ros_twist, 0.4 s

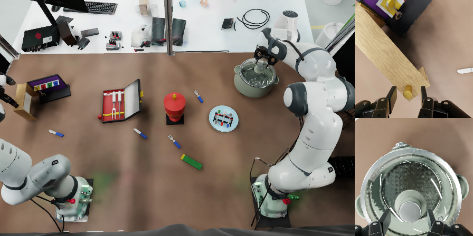R 689 -556 210, 0 0 -100, -53 -85 0, 60. L 448 897 186, 0 1 -100, -50 -87 0, 41. Camera -150 -28 1208, 44 -1 -90, -1 -100 0

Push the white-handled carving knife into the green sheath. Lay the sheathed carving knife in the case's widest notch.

right_twist: {linear: {x: -0.134, y: 0.095, z: 0.076}, angular: {x: 0.04, y: -0.03, z: 0.55}}
right_gripper: {position: 0.060}
left_twist: {linear: {x: -0.086, y: 0.031, z: 0.078}, angular: {x: -0.20, y: 0.06, z: -0.63}}
left_gripper: {position: 0.040}
